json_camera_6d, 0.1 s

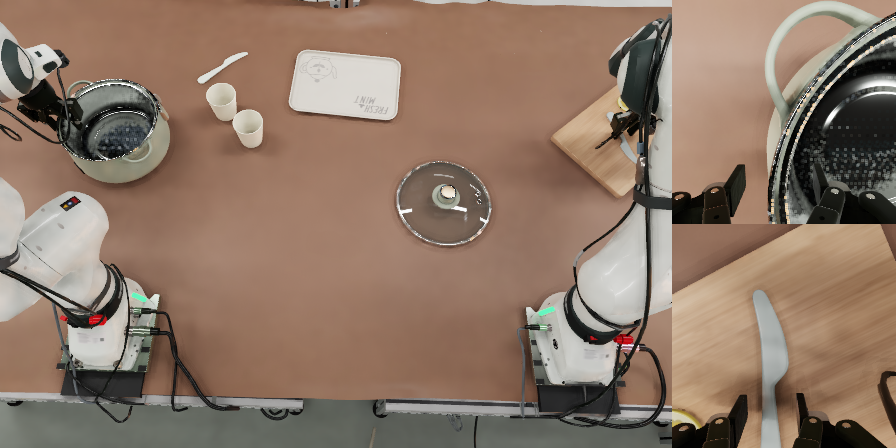R 774 -246 1377, -1 42 91, -97 20 -10, 44. L -680 -247 1294, 8 41 91, 100 -1 -8, 60. Camera 1180, 2 -41 -91
{"right": {"position": [0.774, -0.246, 1.377], "rotation": [0.224, 0.888, -0.402, -0.974, 0.199, -0.103], "gripper": 0.044}, "left": {"position": [-0.680, -0.247, 1.294], "rotation": [0.026, -0.914, 0.405, 0.997, -0.008, -0.082], "gripper": 0.060}}

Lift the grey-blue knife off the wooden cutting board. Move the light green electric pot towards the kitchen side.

{"right": {"position": [0.776, -0.246, 1.381], "rotation": [0.224, 0.889, -0.398, -0.974, 0.200, -0.103], "gripper": 0.044}, "left": {"position": [-0.680, -0.248, 1.299], "rotation": [0.024, -0.913, 0.408, 0.997, -0.010, -0.081], "gripper": 0.060}}
